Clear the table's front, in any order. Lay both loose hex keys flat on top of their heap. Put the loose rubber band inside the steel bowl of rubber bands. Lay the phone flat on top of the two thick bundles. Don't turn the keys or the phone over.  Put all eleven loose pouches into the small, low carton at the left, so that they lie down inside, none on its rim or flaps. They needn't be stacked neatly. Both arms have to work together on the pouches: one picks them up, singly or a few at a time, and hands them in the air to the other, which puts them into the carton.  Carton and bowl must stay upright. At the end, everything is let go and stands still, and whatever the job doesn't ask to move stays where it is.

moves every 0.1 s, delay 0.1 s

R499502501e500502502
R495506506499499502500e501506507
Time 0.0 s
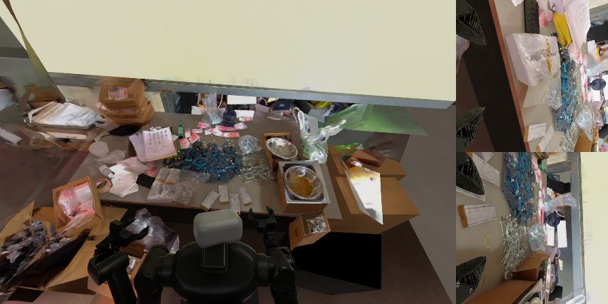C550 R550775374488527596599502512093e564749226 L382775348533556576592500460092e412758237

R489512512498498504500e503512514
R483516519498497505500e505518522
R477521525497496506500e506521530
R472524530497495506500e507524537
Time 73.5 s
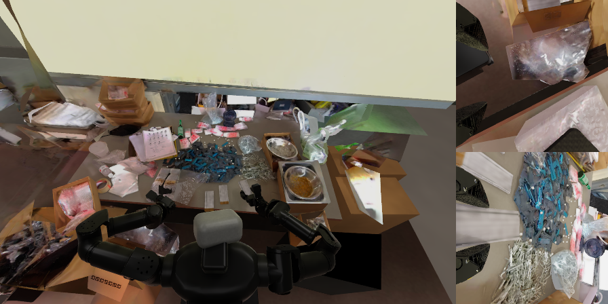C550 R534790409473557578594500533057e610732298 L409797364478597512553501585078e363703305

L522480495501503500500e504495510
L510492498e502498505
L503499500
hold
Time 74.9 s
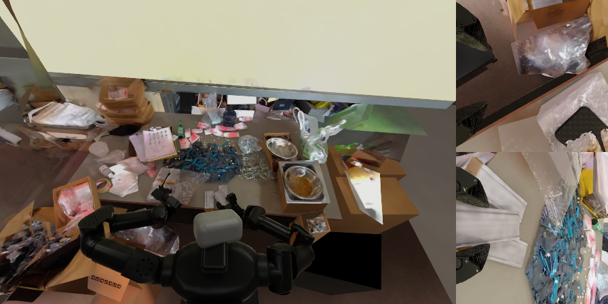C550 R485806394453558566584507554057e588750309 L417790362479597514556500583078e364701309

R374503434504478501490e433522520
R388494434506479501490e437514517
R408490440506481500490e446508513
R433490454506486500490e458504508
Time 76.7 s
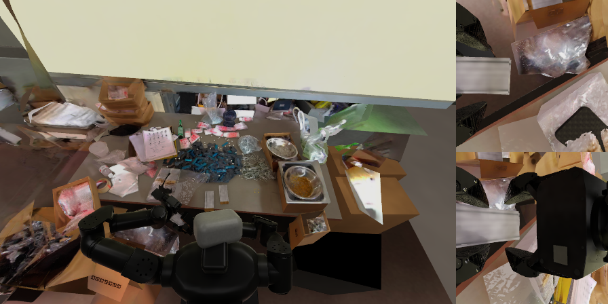C550 R423788358429552547556500583057e554756322 L417790362479597514556500583078e364701309

R499494501e499496505
Re500497504
hold
hold
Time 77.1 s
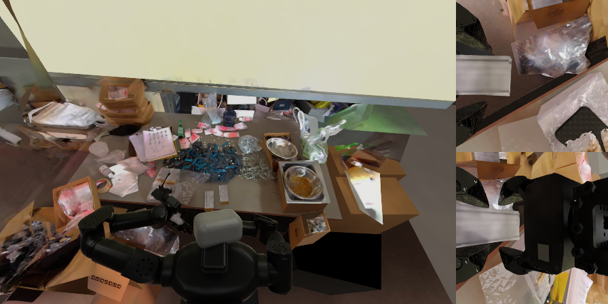C550 R423785358428551548556500583057e553754324 L417790362479597514556500583078e364701309

hold
L500500500500500500466
L500500500500500500466
L500500500500500500472
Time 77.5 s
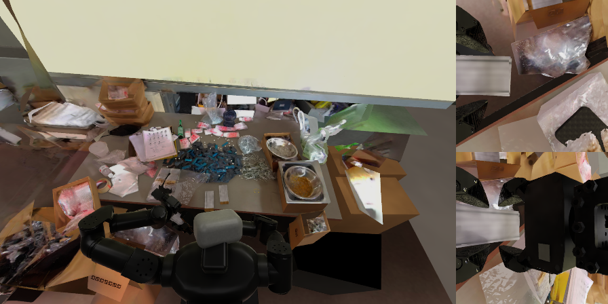C550 R423785358429551548556500583057e553754324 L417790362479597514556500583065e364701309

L500499500500500500488
L500499500500500500489
L500500500500500500489
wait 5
R499500500500500500517
R499500500500500500516
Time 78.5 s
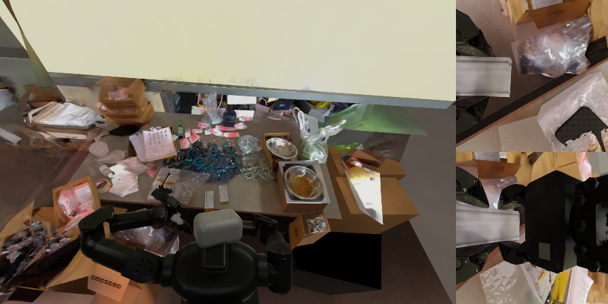C550 R423785358429551548556500583058e553754324 L417790362479597514556500583057e364701309

R500499500500500500514
R501500500500500499506
hold
hold
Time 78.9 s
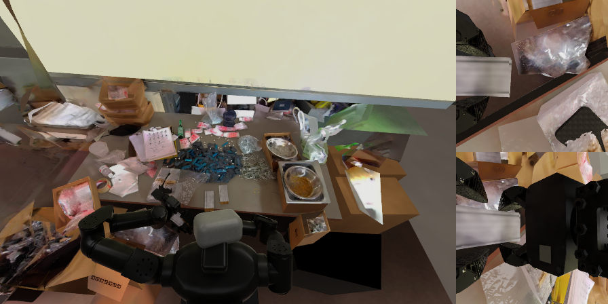C550 R423785358429552547555500583072e553754324 L417790362479597514556500583057e364701309

R500499502
R500499502
R505485498
R510470495
R506474498
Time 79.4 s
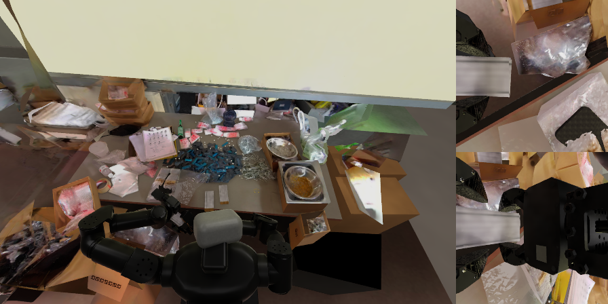C550 R424782356429553547555500583072e553754325 L417790362479597514556500583057e364701309

R502490502
R502501501
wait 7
L497503501e499501498
L488512504500498500490e497503493
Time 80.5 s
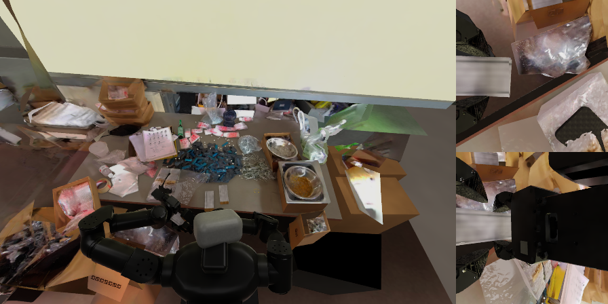C550 R425777356429552548556500583072e554753326 L417790362479597514557500583057e364701308

L473525506499496500490e494506486
L456538503497495500490e492508479
L439547497495493500490e491508474
L424554487494492501490e490507470
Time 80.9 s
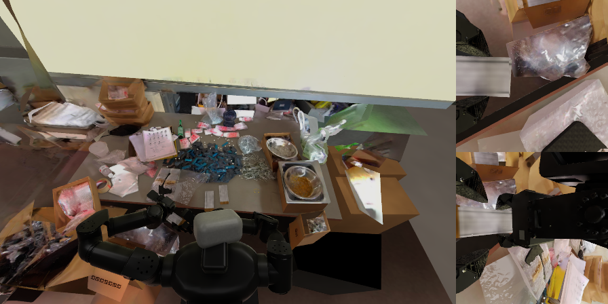C550 R425777356429552548556500583072e554753326 L405801364479597512554501584057e362704303

L412556474494491502490e491505467
L403554458493490502490e492502465
L397547445492490502490e493497465
L397537435492490503490e494493468
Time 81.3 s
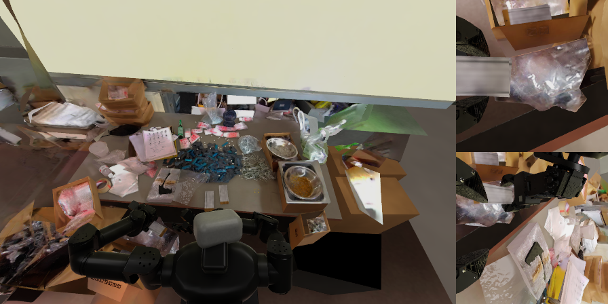C550 R425777356429552547556500583072e554753326 L372823353478598502545508589057e359705290

L402525429493490503490e496491471
L414514429494491503490e497489474
L427505434494492503490e498489479
L446499448496494502490e499490485
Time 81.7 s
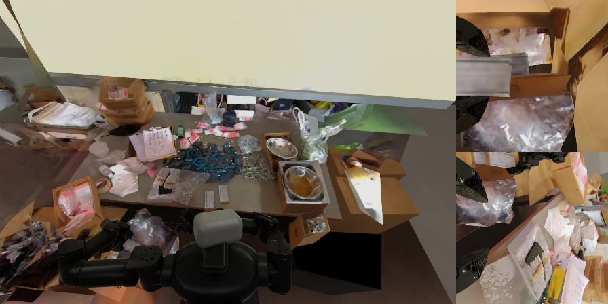C550 R425778356429552547556500583072e554753326 L336832327476597491534517593057e357702280

L467497470498496501490e500493491
L486498487e500497496
L498499498
hold
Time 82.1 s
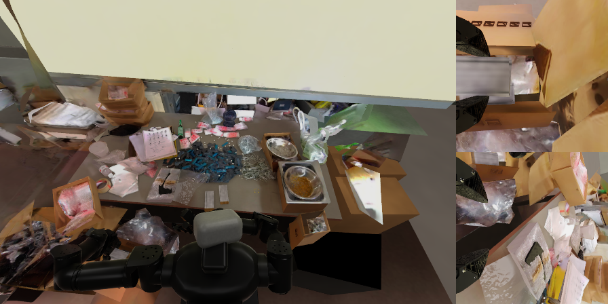C550 R425778356429552547556500583072e554753326 L325831316475596487529520593057e357700276

hold
hold
L500509498e500504505
L500530497499498499490e502517520
L500553494498498499490e506532536
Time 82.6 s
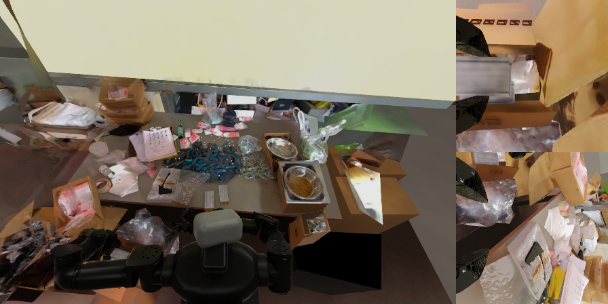C550 R425778356429552547556500583072e554753326 L325834316476596487528520594057e358702278

L499563493e511541542
L496557493499500502490e514541537
L494537495e512529524
L497516496e506514510
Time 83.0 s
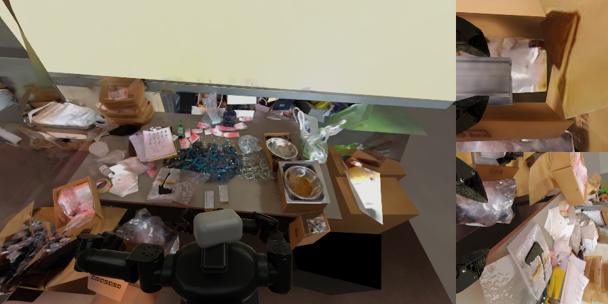C550 R425778356429552547556500583072e554753326 L325855315476596487527520594057e361715291

L498504498
hold
hold
hold
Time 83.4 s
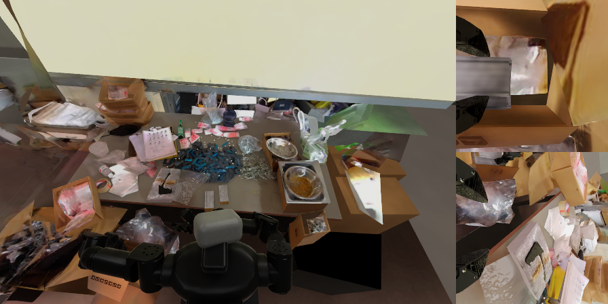C550 R425778356429552547556500583072e554753326 L324858314475596486527521594057e362718294

L499500500500500500515
L499500501500500500515
L500500501501500500512
L501501501501501500505
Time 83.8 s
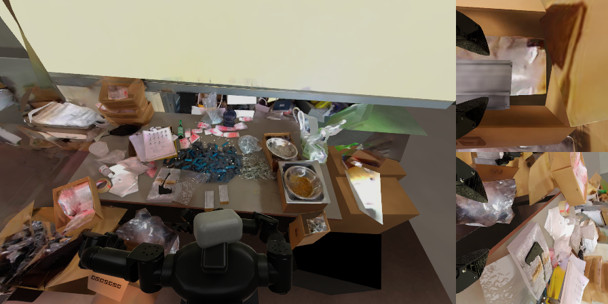C550 R425778356429552547556500583072e554753326 L324858314475596486527521594067e362718294

hold
hold
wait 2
L501476500500500500508
L500451500500500500508
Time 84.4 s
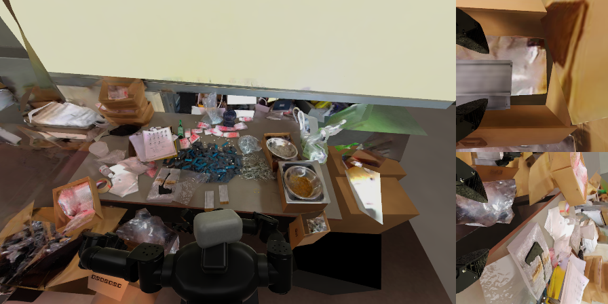C550 R425778356429552547556500583072e554753326 L324857314475596486528521594070e361716292

L498438506501498500507
L502438509
L504463510
L501487506
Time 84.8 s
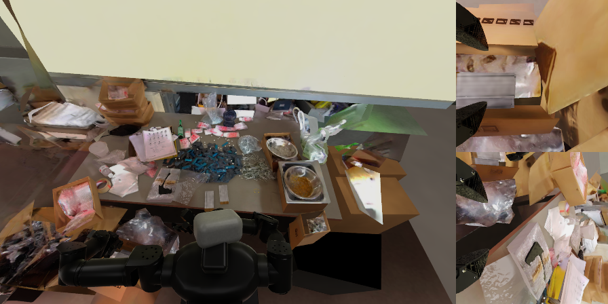C550 R425778356429552547556500583072e554753326 L324835315475596486527521594078e357703279

L502500501
hold
hold
R511507523499507501500e506503495
R548527576496527502500e518510483
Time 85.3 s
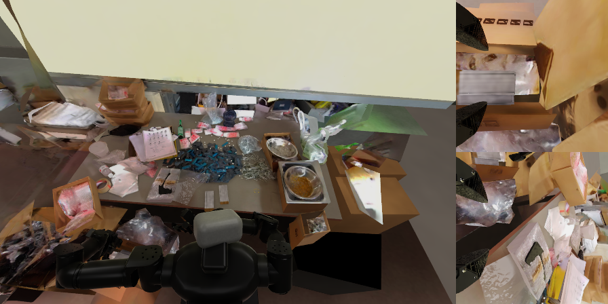C550 R426778358429552548557500582072e555754325 L324834316475596486527520594078e357701278

R607557625494548501500e532517469
R584547585495534499500e524511477
R611557571495535496500e525510474
R640559569497541496500e527510469
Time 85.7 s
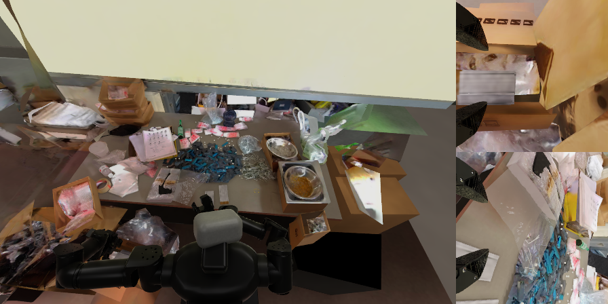C550 R457794394459554573589505546072e564758316 L324834316475596486527520594078e357701278

R613551547498530493500e523506477
R561528515498515497500e511503487
R523509506500506500500e504502494
R517507505500504498500
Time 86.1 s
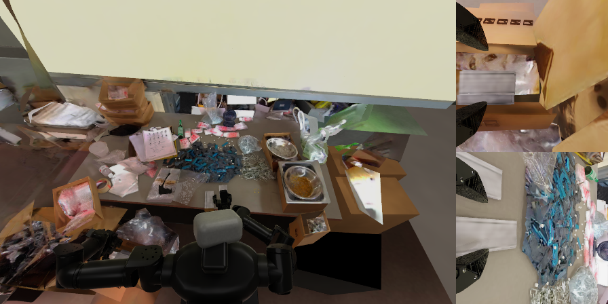C550 R494809410490558581599501512072e570760309 L324834316475596486527520594078e357701278

hold
hold
hold
hold
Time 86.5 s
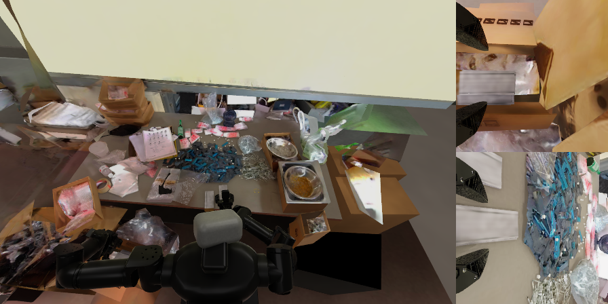C550 R496810410492558581599500510072e571760308 L324834316475596486527520594078e357701278

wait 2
R500502501
R499505501
R498506500
R498507499
R499508498
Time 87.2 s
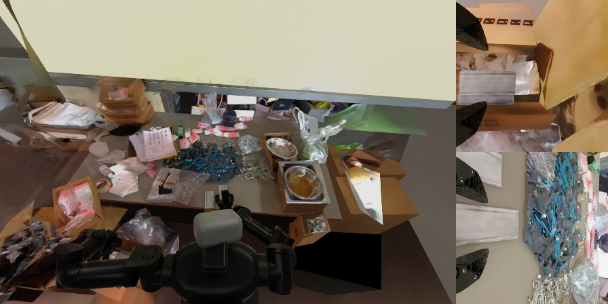C550 R496812411492557582600500509072e570760308 L324834316475596486527520594078e357701278

R499508498
R498508498
R498508499
R499508498
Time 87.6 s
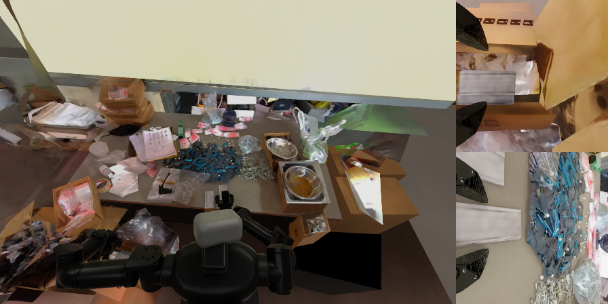C550 R496814411492557582600500509072e570761308 L324834316475596486527520594078e357701278

R499508498
R499510497
R500500500500500500500
R500500500
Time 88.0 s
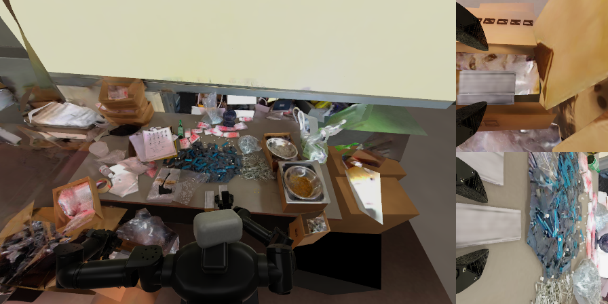C550 R496814412492556582600500509073e569761308 L324834316475596486527520594078e357701278

hold
hold
R500501500500500500471
R500501500500500500471
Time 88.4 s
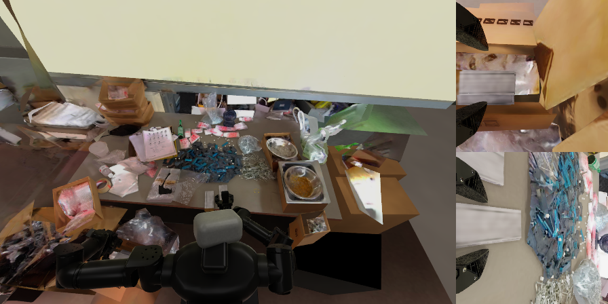C550 R496814412492556582600500509071e569761308 L324834316475596486527520594078e357701278

R500502499500500500476
R501503498499500500488
R501503498499500500488
R501503498499500500488
R501481498
R501458498
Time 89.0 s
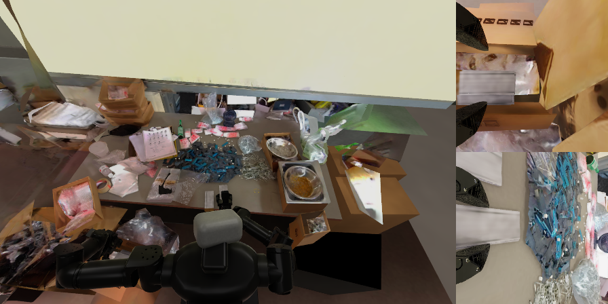C550 R496814412492557582600500509057e569761308 L324834316475596486527520594078e357701278

R499462503
R498481505
hold
hold
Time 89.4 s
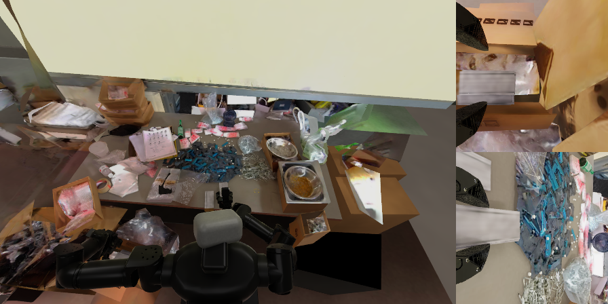C550 R496804412492557582600501509057e571759310 L324834316475596486527520594078e357702278

hold
L505500505500501500500e500501501
L519501520501502499500e500503505
L540501540503505499500e501506511
L561497558505507498500e502508517
L579489568506508497500e503508522
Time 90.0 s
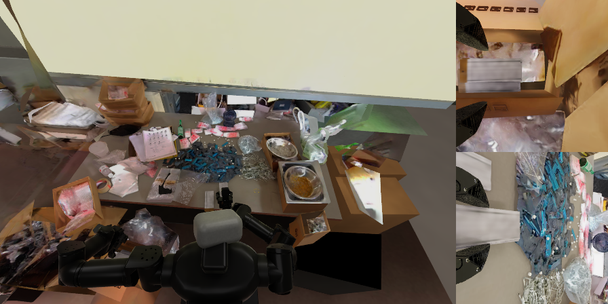C550 R496804412492557582600500509057e571759310 L334834325475596489530519593078e358703281

L591478573507509497500e504508526
L600467569507510497500e505506530
L603455562508510498500e507502533
L601446549508510498500e508498533
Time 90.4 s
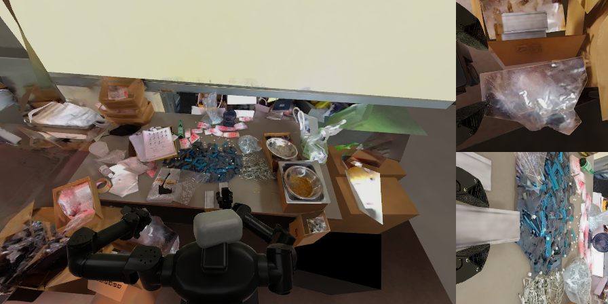C550 R496804412492557582600500509057e571759310 L369824352476597499541511591078e359706291

L594442533507510498500e508495531
L583443519506509498500e509492528
L570448507505508498500e508491525
L554455499504507499500e507490520
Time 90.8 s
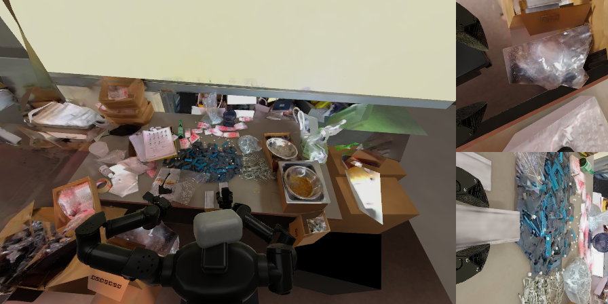C550 R496804412492557582600501509057e571759310 L403802364478597510551503586078e362704303

L538466495503506499500e506492515
L523480496502504499500e504494509
L509492498e502498504
L502498499
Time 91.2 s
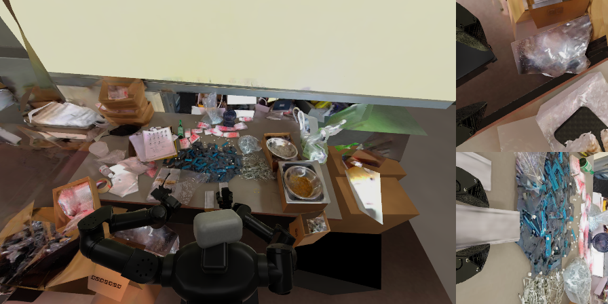C550 R496804412492557582600501509057e571759310 L416790363480597515557500582078e364701308

hold
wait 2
R480500494501494500490e496500502
R429500474502480502490e486501507
R372498442502463503490e473501514
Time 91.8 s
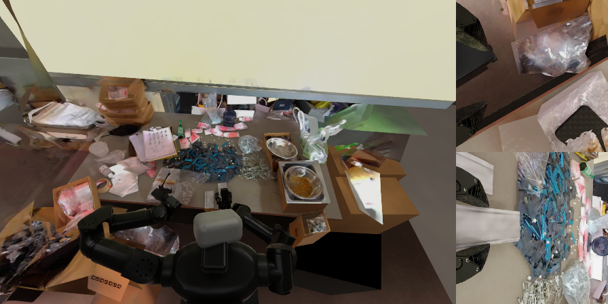C550 R490804410487556582599501516057e570759310 L417790363480597515557499582078e364701308

R408498455501473502490e480500511
R404497436502469502490e478499512
R389499408504459500490e473497515
R417501424501469500490e478499510
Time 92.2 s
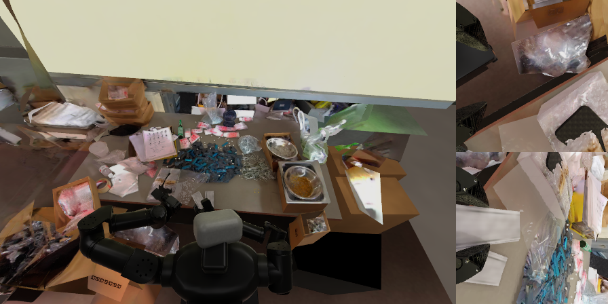C550 R447803385449552568581502559057e562759315 L417790363480597515557499582078e364701308

R446502436502476499490e484497508
R461502450503480499490e488497508
R473502462500487500490e491498504
R496501494
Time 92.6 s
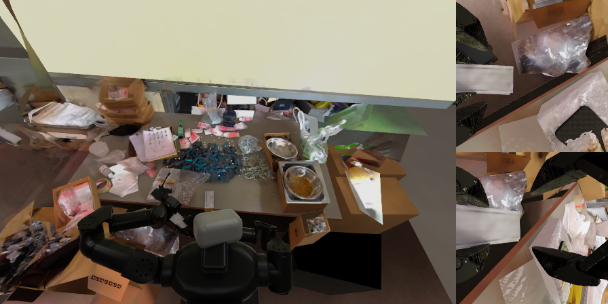C550 R423804358429552548556501583057e554759318 L417790363480597515557499582078e364701308

R500499502
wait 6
R501483501
R500466501
R497456502
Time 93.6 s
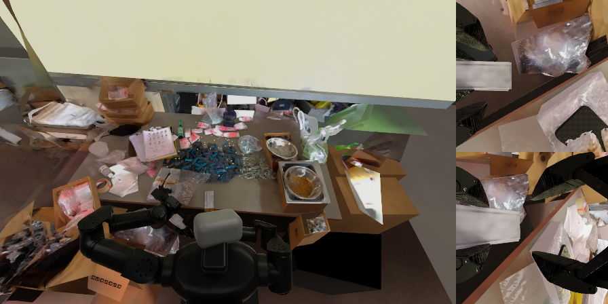C550 R424801358429553547555501583057e554758319 L417790363480597515557499582078e364701308

R498460501
R498469500
R498474501
R499486500
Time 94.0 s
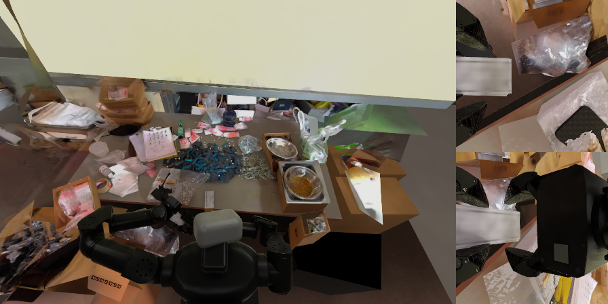C550 R423788358429552547555501583057e553756322 L417790363480597515557499582078e364701308

R499494500
hold
hold
L500500500500500500466
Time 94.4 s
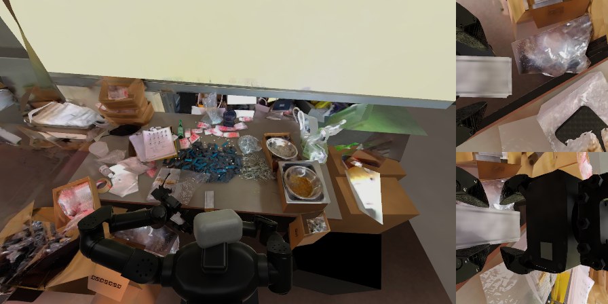C550 R423785358429552547556501583057e553755323 L417790363480597515557499582078e364701308

L500500500500500500466
L500500500500500500472
L500500500500500500488
L500500500500500500489
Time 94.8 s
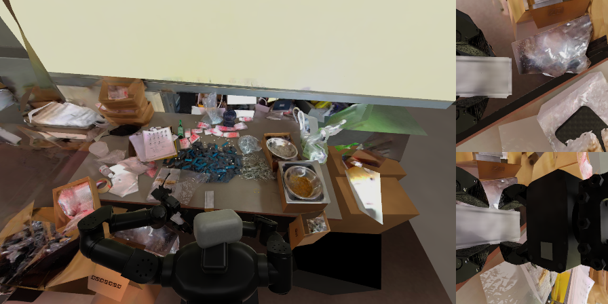C550 R423785358429552547556501583057e553755323 L417790362480597515557500582057e364701308

L500500500500500500489
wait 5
R499499500500500500517
R499499500500500500517
R500499500500500500514
R502502502500500499506
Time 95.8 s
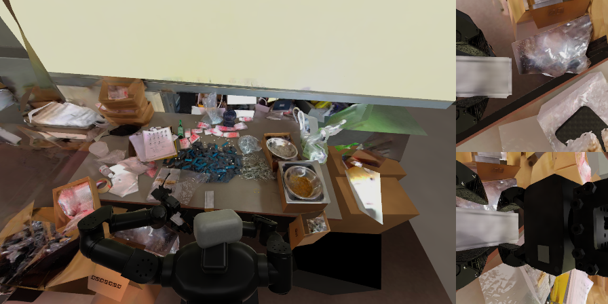C550 R422785358428551547555501583069e553755323 L417790362480597514557500582057e364701308

R502502502
R502502502
R502502502
R502502503
R506487499
R511472496
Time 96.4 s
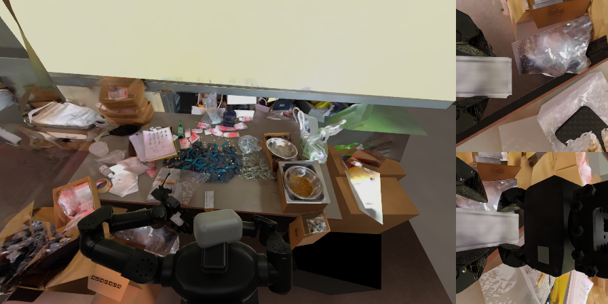C550 R423784357429552547555501584073e553755323 L417790362480597514557500582057e364701308

R506476499
R503491503
R502502502
R502502502
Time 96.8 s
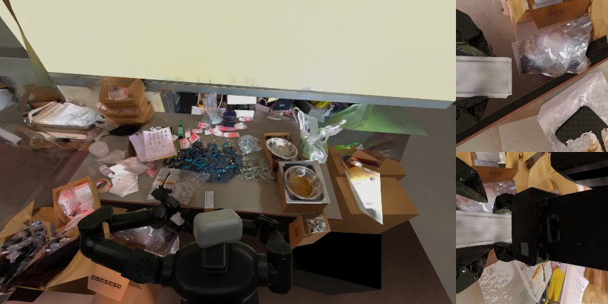C550 R425777356428552547555501584073e553754324 L417790362480597514557500582057e364701308

R501501502
R501501502
R501501502
R502501502
R502501502
R501501502
R501501501
R501501501
R501501501
R501501501
R501501501
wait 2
L497503501e500501500
L488513503499498500490e498504496
L473526504498496500490e496507489
L457538503497494501490e493509482
L441547497496493501490e492510476
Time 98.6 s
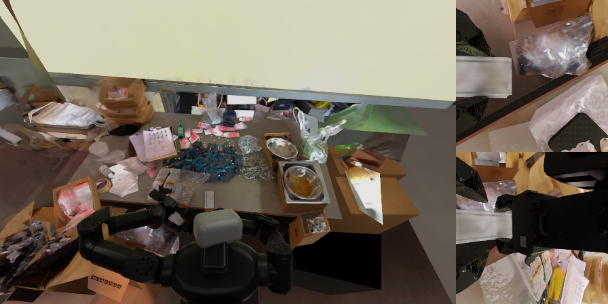C550 R425777356429552547555500583073e554754324 L410797364480597513554500584057e363702305

L426554487494492501490e491508470
L412556473493490501490e491505467
L403553459493490502490e491502465
L398547445492490503490e493498465
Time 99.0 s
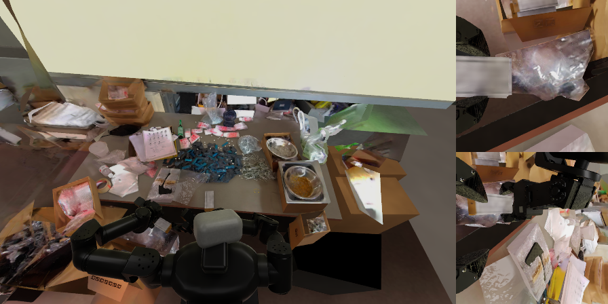C550 R425777356429552547555500583073e554754324 L381818358479598505546506589057e360705294

L398537434492489503490e494494468
L403525429493489503490e496491470
L413513430494491503490e497489474
L428505436494493503490e498489480
